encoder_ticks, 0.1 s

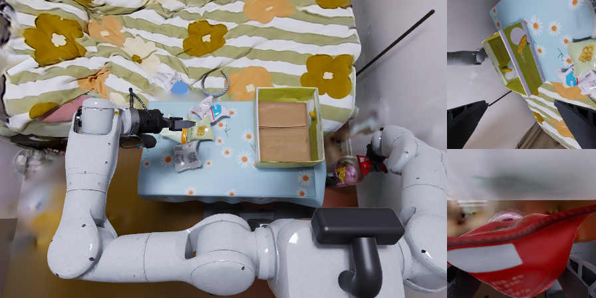R joints -30 -64 -85 -33 -112 7 -35, 310 -485 -121, -17 -22 -96, -98 7 16, 69. L joints 131 -5 -122 -88 109 -55 66, 357 326 296, 20 -79 -58, 37 61 -70, 78. Camera 80 203 1061, 24 0 -97, 1 -100 0
1705,1322,1080,1669,772,2126,1655,69,3539,1989,658,1043,3286,1424,2800,78

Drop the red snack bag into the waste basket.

1693,1313,1067,1674,777,2133,1666,64,3539,1989,658,1043,3286,1424,2800,79
